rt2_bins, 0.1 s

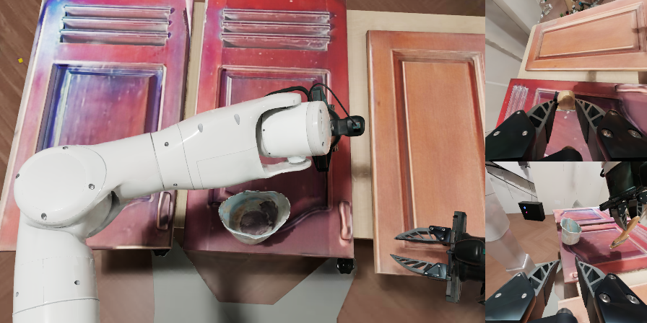R 289 -244 210, 9 85 -53, 99 -11 0, 27. L 507 -106 196, 37 -36 -85, -93 -19 -32, 27. Camera 176 27 1001, 29 3 -96, 11 -99 0

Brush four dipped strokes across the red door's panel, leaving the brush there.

0 128 128 128 128 128 128 168 132 131 123 152 125 112 255
